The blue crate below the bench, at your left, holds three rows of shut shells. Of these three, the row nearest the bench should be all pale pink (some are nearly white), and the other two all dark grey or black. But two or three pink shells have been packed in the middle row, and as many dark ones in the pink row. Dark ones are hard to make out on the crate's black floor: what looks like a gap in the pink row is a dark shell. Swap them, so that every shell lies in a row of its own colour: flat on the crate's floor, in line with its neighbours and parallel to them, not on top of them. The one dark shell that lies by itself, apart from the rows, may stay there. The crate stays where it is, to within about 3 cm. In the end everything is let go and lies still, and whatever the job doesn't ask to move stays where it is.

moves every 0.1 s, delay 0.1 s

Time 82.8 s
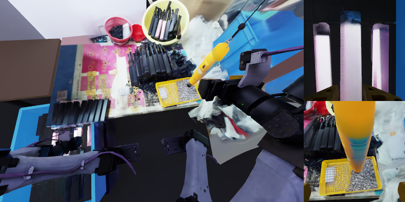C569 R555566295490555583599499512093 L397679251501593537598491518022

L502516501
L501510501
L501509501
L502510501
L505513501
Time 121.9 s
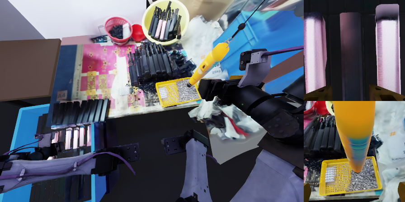C569 R555566295490555583599499512093 L367686244494593537598500518035

L502503500
L502502501
L503502500
L503502500
L503502501
L503502501
L503502501
L503502501
L503502501
L503502500
L504502500
L504502501
L504502501500500499477
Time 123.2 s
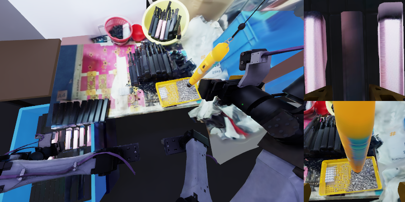C569 R555566295490555583599499512093 L366687243493593537598501518035

L504502500500500498477
L505503501500500498487
L505502501500500498491
L505502500500500498491
L505503501500500498491
L503482501
L501462500
L502452501
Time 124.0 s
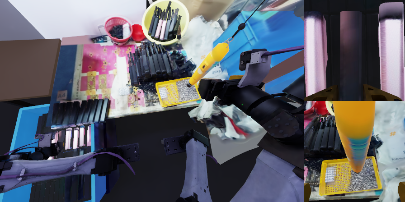C569 R555566295490555583599499512093 L366687244493593537598500518022

L501443500
L512448493500500497490
L529458486500500494490
L540469482500500491490
L540477474500500492490
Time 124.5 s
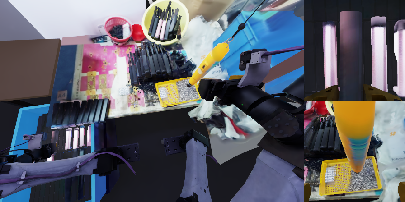C569 R555566295490555583599499512093 L368673241493593537598500519022

L533479469500501495490
L527480468500502498490
L527482466501503499490
L527483466501504499490
L526484470501504499490
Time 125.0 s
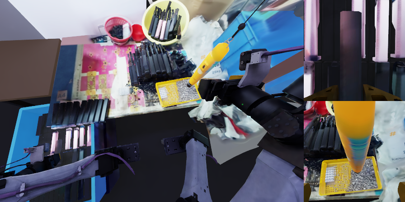C569 R555566295490555583599499512093 L378671227496593537597495522022

L529492475502504497490
L530498482503505496490
L529502487504505495490
L527503493504504494490
L519505498503504495490
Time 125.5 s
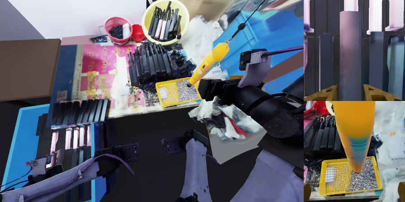C569 R555566295490555583599499512093 L383672215495592538598496522022

L512506502502504496490
L507505503501503498490
L502503501
L500501500500502500490
L497502499
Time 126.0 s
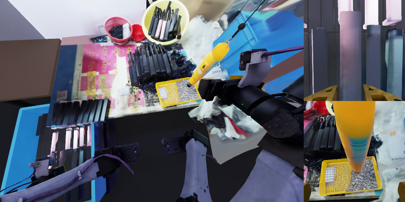C569 R555566295490555583599499512093 L385674215497592539598495520022

L494502498499501502490
L492503497
L491503497499501503490
L493501498
L495500498
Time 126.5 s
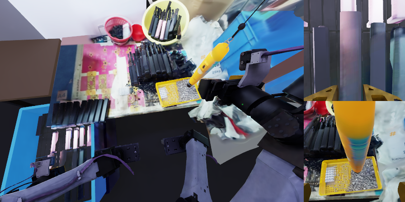C569 R555566295490555583599499512093 L384676214495592538598497520022

L496498499
L497498499
L498498499
L498498500
L498498500
L498498500
L498498500
L498498500
L499498500
hold
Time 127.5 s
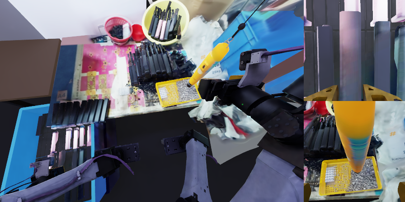C569 R555566295490555583599499512093 L383676213494592538598499519022

L502499501
L503499502
L502499502
L503504502
L503510502500501500490
L503515501
L501517501
L501511501
